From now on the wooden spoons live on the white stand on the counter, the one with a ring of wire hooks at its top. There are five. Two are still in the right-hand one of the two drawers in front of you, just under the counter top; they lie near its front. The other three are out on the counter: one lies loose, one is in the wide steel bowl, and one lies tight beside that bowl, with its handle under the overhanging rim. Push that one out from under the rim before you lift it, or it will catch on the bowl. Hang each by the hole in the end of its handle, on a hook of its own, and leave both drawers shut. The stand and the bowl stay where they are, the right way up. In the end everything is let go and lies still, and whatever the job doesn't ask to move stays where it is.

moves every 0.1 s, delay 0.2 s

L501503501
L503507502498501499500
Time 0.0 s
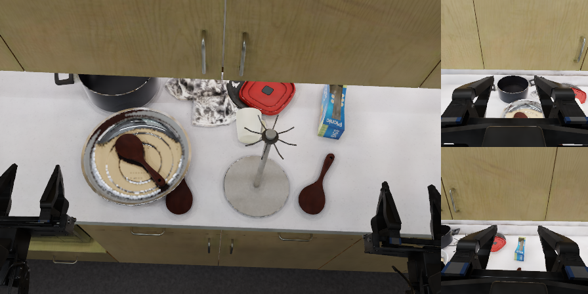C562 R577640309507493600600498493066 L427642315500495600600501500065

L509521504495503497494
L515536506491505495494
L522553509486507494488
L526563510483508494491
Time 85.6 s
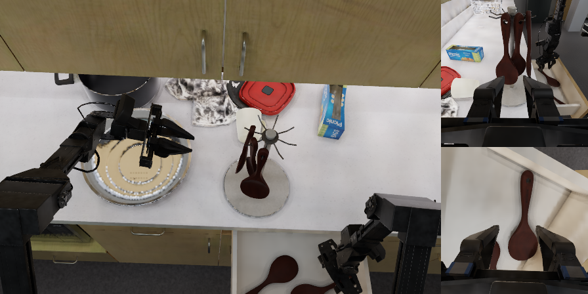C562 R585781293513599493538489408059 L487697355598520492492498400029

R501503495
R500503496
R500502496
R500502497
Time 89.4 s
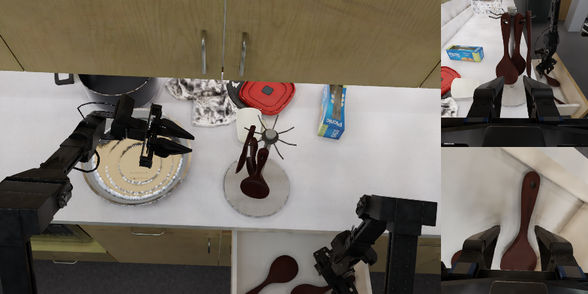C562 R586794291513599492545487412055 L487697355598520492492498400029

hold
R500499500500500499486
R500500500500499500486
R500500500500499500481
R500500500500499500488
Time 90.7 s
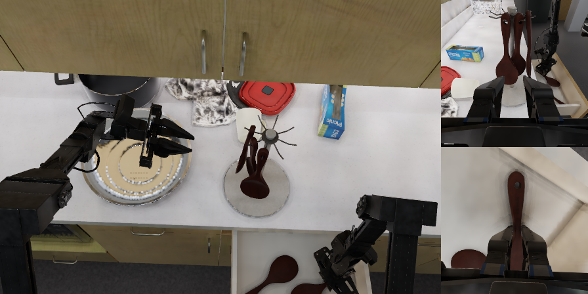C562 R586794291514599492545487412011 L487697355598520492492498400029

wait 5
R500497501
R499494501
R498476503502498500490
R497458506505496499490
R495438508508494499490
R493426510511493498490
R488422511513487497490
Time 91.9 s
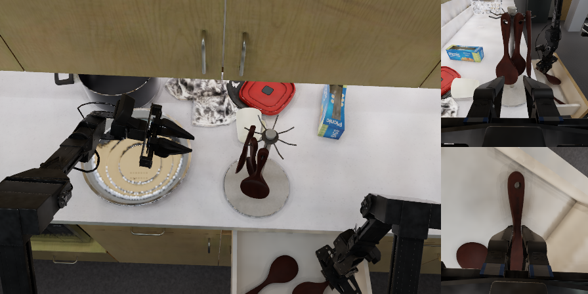C562 R586786292514599495546489412011 L487697355598520492492498400029

R485423512516482495490
R481432512517476494490
R480441512517474493490
R479450512516473492490
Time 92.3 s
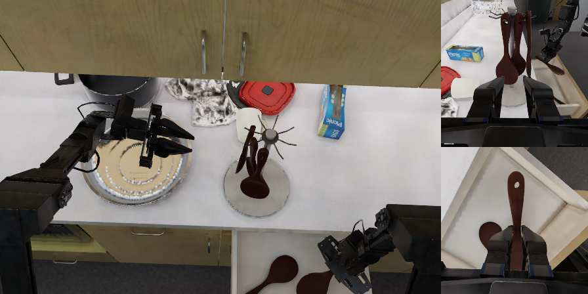C562 R583761297518597514559500420011 L487697355598520492492498400029

R479455511516473492490
R477459512517472492490
R477461513518472493490
R475463513519473493490
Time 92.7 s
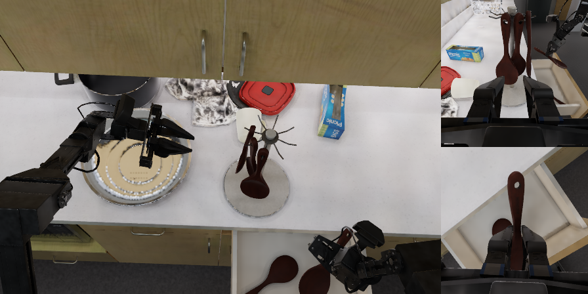C562 R576744302519590538582507443011 L487697355598520492492498400029

R473463513519474494490
R471461513520475495490
R471459514521475496490
R470458515522476497490
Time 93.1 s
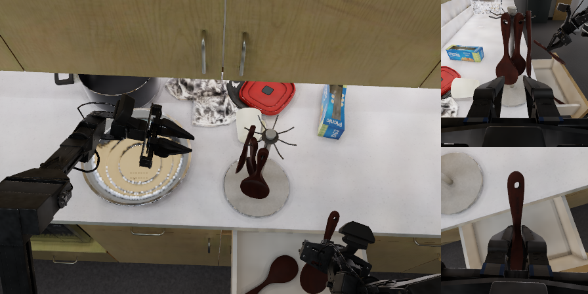C562 R568731307511578562596508473011 L487697355598520492492498400029

R469457515523476498490
R468456515524478499490
R468456514524479500490
R469459515522481501490
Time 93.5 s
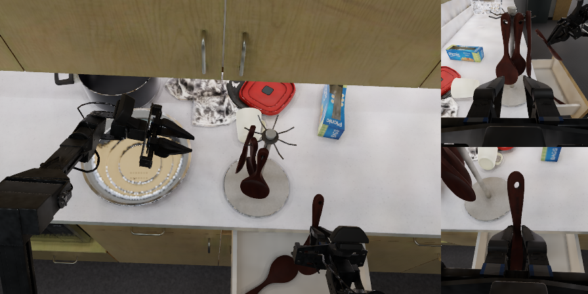C562 R558717313494559581600507503011 L487697355598520492492498400029

R470462515520482502490
R474467520518485502490
R476470525517487502490
R480480526513490502490
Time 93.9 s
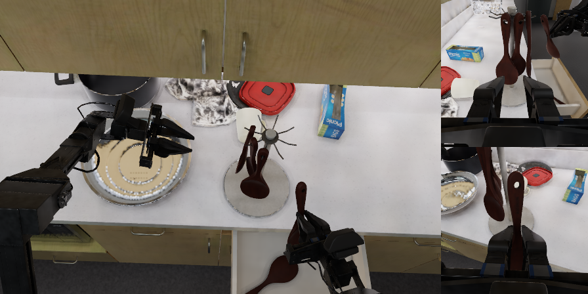C562 R548704319474537589596503527011 L487697355598520492492498400029

R483488525510493502490
R489493520507496501490
R492495516505497501490
R496497511503498500490
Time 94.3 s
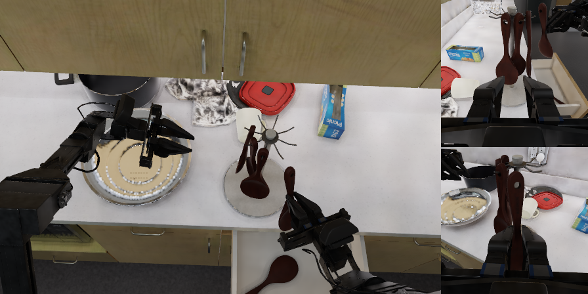C562 R542698327463524590592500538011 L487697355598520492492498400029

R498498507
R499497505
R499497504
R499497504
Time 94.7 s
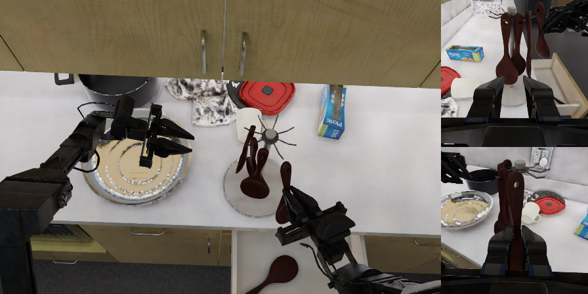C562 R540698329461522589591499540011 L487697355598520492492498400029

R499498504
R499498503
R500499502
hold
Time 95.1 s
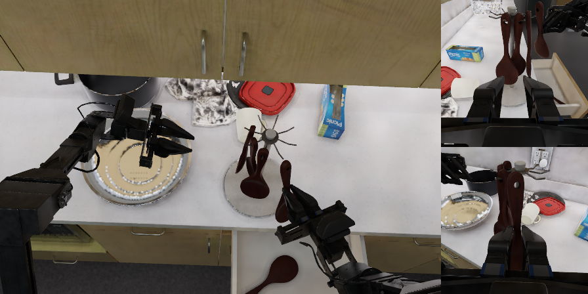C562 R540698330461522589591499540011 L487697355598520492492498400029

hold
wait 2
R501500503500503500490
R501501506501505499490
R499502505501504499490
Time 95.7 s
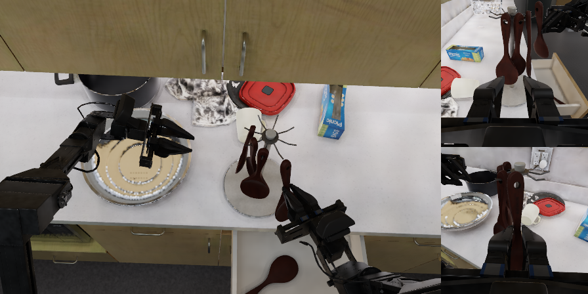C562 R540697330461521590592499540011 L487697355598520492492498400029

R497502504501503499490
R497501506501504499490
R497501505501503499490
R496501502
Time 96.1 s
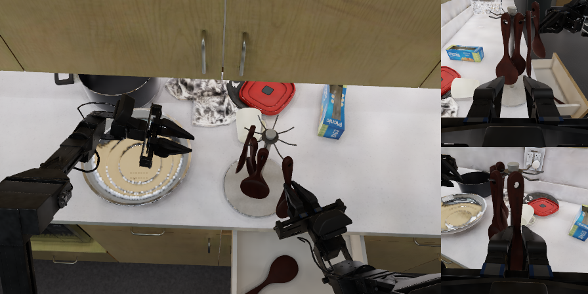C562 R541698333467520592594497534011 L487697355598520492492498400029

R497500500
R497499499
R497500499
R496500498
